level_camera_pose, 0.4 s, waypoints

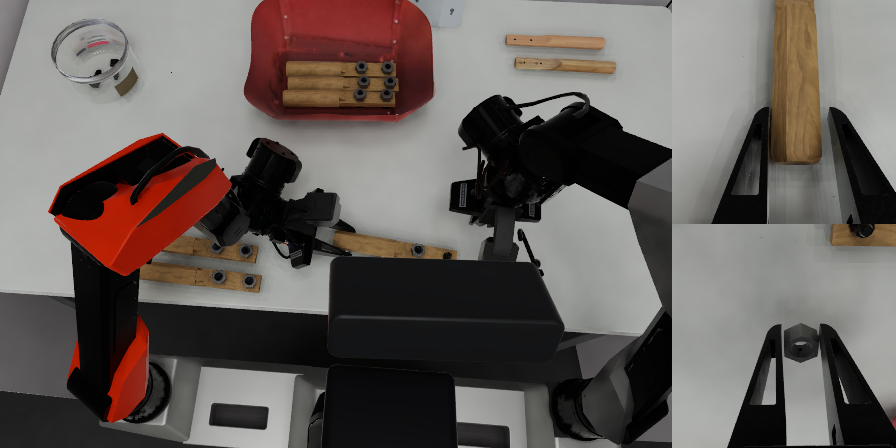R 223 724 283, 1 100 0, -99 1 14, 19. L 25 785 265, 85 50 -14, -16 0 -99, 32. Camera 800, 1 94 35, 100 -1 0
R556681321501600500401501514019 L506696316585550486484500401032

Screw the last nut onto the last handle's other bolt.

R545684310500600500407500464000
